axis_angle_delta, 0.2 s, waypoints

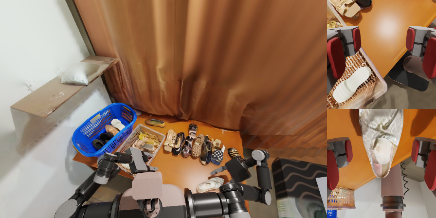R 184 -471 70, -12 57 -82, -98 -20 1, 106. L 288 14 289, 22 -40 -89, -94 -33 -9, 82. Camera -85 -70 1268, 67 -2 -74, -7 -100 -4

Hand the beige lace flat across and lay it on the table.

right position: 0.9 -1.1 4.0; rotation: 0.90 0.42 -0.11 0.6; gripper: 10.6
left position: 0.0 0.0 0.1; rotation: -0.71 0.51 0.49 0.3; gripper: 8.1
